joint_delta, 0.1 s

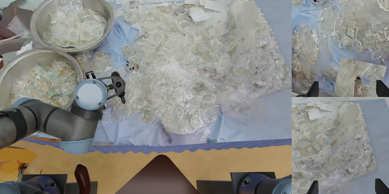R joints -72 -53 -112 -77 81 15, 376 -446 427, 49 -1 -87, 1 -100 2, 87. L joints -109 -91 -143 -13 109 55, 387 205 80, 44 20 -87, -83 -28 -48, 88. Camera 65 17 766, 39 -1 -92, -1 -100 1

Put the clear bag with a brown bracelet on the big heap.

L395437446622566521500
